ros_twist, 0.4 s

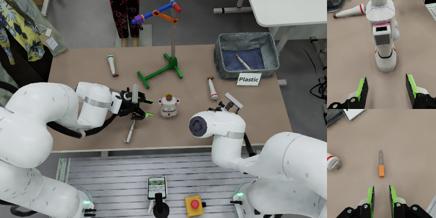R 316 -291 79, 43 -50 -75, -75 -66 0, 28. L 391 42 54, -1 -87 -50, -100 1 0, 65. Camera -140 -8 1093, 45 -1 -89, -4 -100 -1

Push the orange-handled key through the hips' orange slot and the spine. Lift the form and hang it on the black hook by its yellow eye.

right_twist: {linear: {x: 0.047, y: -0.057, z: -0.084}, angular: {x: 0.02, y: 0.00, z: 0.00}}
right_gripper: {position: 0.028}
left_twist: {linear: {x: -0.003, y: -0.094, z: -0.049}, angular: {x: -0.03, y: 0.01, z: 0.01}}
left_gripper: {position: 0.065}
